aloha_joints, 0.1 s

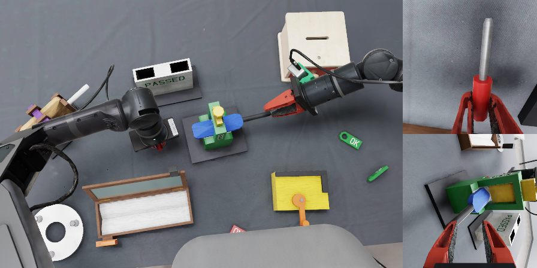R joints 23 133 -80 38 -47 38, 414 -129 150, -13 82 -55, 23 57 79, 34. L joints -22 152 -76 14 85 -91, 389 151 45, -11 -3 -99, 24 -97 0, 13. Camera 211 64 921, 22 -3 -98, -12 -99 0
[-0.377, 2.660, -1.324, 0.245, 1.477, -1.581, 0.14, 0.410, 2.313, -1.391, 0.658, -0.821, 0.671, 0.35]

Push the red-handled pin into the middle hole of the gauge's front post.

[-0.377, 2.660, -1.324, 0.245, 1.477, -1.581, 0.00, 0.414, 2.315, -1.385, 0.669, -0.810, 0.458, 0.34]
